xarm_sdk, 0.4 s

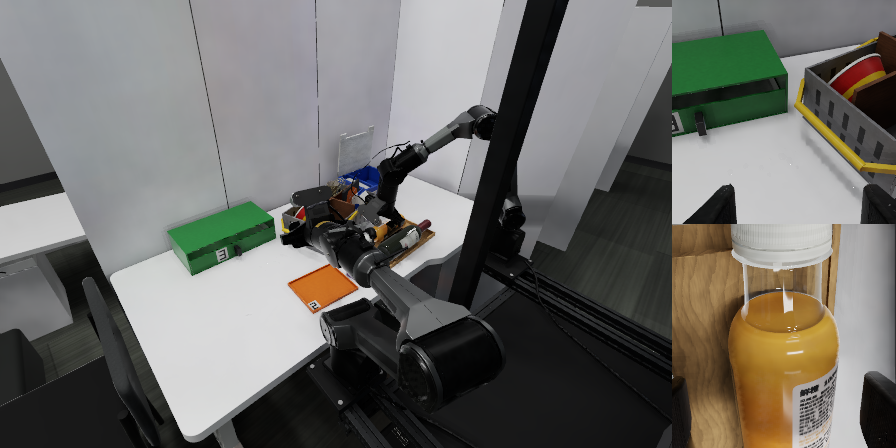R 283 -96 73, 21 -17 -96, 98 5 21, 68. L 216 239 245, 87 -27 -41, -29 -96 1, 49. Camera -306 599 662, 64 -55 -54, -65 -76 0
right.set_servo_cartesian([282.8, -95.9, 73.5, 167.8, 10.0, 90.7])
right.set_gripper_position(575)
left.set_servo_cartesian([216.5, 238.7, 244.5, 178.8, -65.8, -16.1])
left.set_gripper_position(416)

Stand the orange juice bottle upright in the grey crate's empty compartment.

right.set_servo_cartesian([293.5, -95.7, 48.9, 167.9, 10.1, 91.2])
right.set_gripper_position(580)
left.set_servo_cartesian([216.6, 238.9, 244.7, 178.8, -65.7, -15.9])
left.set_gripper_position(429)
